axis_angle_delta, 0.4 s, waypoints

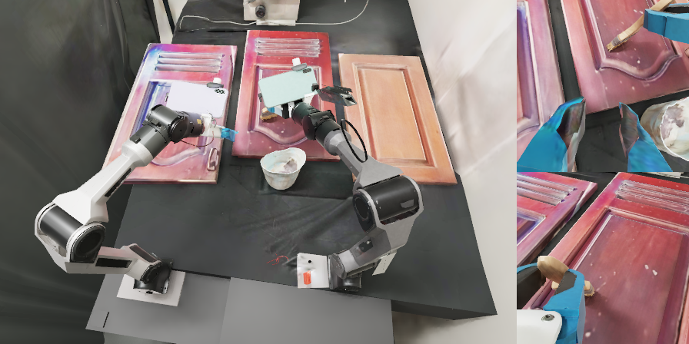R 496 -88 167, 80 26 -54, 31 -95 1, 25. L 375 53 169, 54 -34 -77, -31 -93 19, 29. Camera -160 -35 883, 48 0 -88, -1 -100 -1

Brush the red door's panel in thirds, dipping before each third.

right position: -2.5 0.0 -1.1; rotation: -0.34 0.89 0.29 2.3; gripper: 0.0
left position: 0.0 0.0 0.0; gripper: 3.0
